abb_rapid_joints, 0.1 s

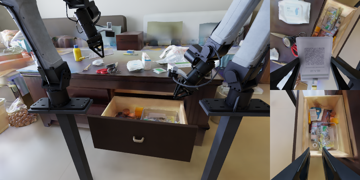R joints 28 80 12 -1 -28 -49, 144 -145 494, 7 56 -82, 99 -13 0, 33. L joints -11 79 63 -58 13 61, 274 216 667, 22 -28 -93, -94 -30 -14, 77. Camera -408 1 801, 89 7 -45, 6 -100 -3
T_ROB_R: MoveAbsJ [27.8,79.7,12.3,-1.1,-27.8,-49.2], vmax, fine, tool0;
T_ROB_R: g_MoveTo 32.7;
T_ROB_L: MoveAbsJ [-11.0,78.9,63.0,-58.1,13.2,60.7], vmax, fine, tool0;
T_ROB_L: g_MoveTo 77.2;

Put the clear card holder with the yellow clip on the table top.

T_ROB_R: g_MoveTo 33.4;
T_ROB_L: MoveAbsJ [-4.1,80.4,65.7,-56.8,16.3,58.2], vmax, fine, tool0;
T_ROB_L: g_MoveTo 65.9;
